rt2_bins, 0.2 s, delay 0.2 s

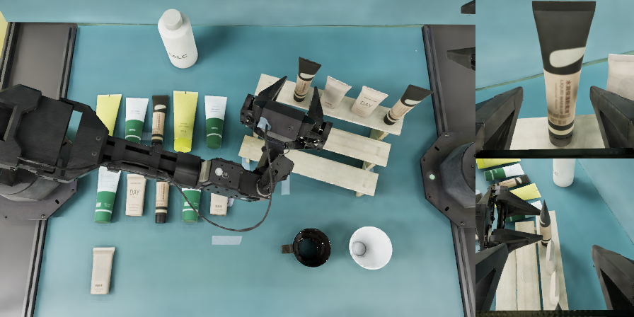R 90 -254 404, 33 80 -50, 92 -39 0, 62. L 127 -90 190, 93 -36 -13, -36 -93 1, 51. Camera -173 -2 778, 27 3 -96, 2 -100 -3

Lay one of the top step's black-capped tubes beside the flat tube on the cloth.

0 128 128 128 128 128 128 0 132 125 127 128 128 128 52
